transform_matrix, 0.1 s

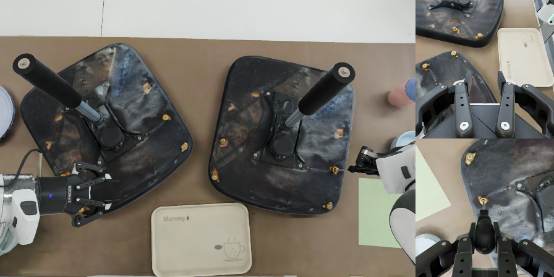R 484 -379 229, 0 1 -100, 48 88 1, 26. L 421 224 231, 5 -73 -68, -100 -7 0, 45. Camera 450 15 874, 15 -1 -99, 1 -100 1
right matrix: -0.876 0.483 0.003 0.484 0.483 0.876 0.008 -0.379 0.002 0.008 -1.000 0.229; gripper: 0.026
left matrix: 0.045 -0.998 0.048 0.421 -0.683 -0.066 -0.728 0.224 0.729 0.000 -0.684 0.231; gripper: 0.045

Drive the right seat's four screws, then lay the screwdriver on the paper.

right matrix: -0.875 0.484 0.000 0.486 0.484 0.875 -0.005 -0.381 -0.002 -0.004 -1.000 0.227; gripper: 0.000
left matrix: 0.045 -0.998 0.047 0.422 -0.683 -0.065 -0.727 0.224 0.729 0.001 -0.685 0.231
